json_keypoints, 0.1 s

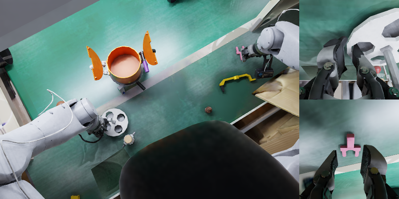R 396 -538 53, 11 -3 -99, 25 97 0, 38. L 330 181 32, -17 -6 -98, 22 -98 2, 7. Camera 192 19 1037, 18 -7 -98, -37 -93 0
{"right": {"points": [382.0, -534.7, 172.2, 388.3, -565.8, 52.9, 403.0, -510.0, 53.1]}, "left": {"points": [350.7, 188.3, 150.3, 333.2, 168.3, 32.5, 327.4, 194.7, 32.0]}}

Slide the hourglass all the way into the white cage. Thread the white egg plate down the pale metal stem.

{"right": {"points": [382.2, -534.5, 172.2, 388.5, -565.6, 53.0, 403.2, -509.8, 53.1]}, "left": {"points": [343.0, 189.1, 150.2, 327.0, 170.5, 32.3, 320.3, 189.3, 32.0]}}
